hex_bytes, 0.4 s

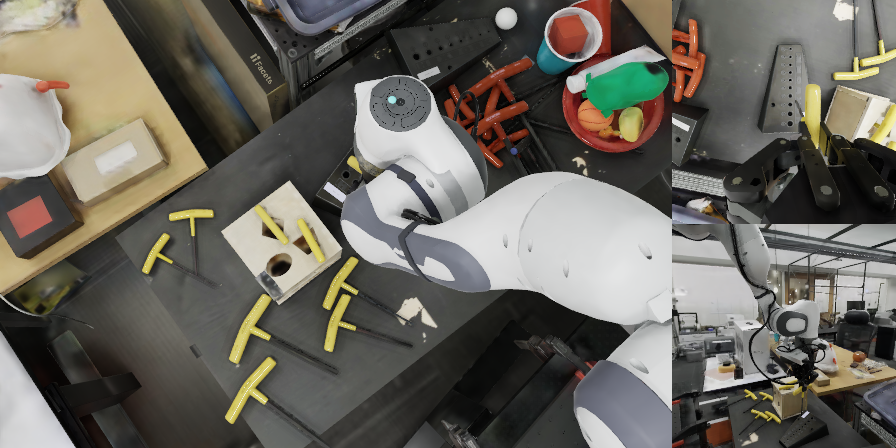R 78 1170 232, -1 100 -5, -62 -4 -78, 16. Camera 1387, 1 99 14, 100 -1 0

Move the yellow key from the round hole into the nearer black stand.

8038038A9807801801FFF
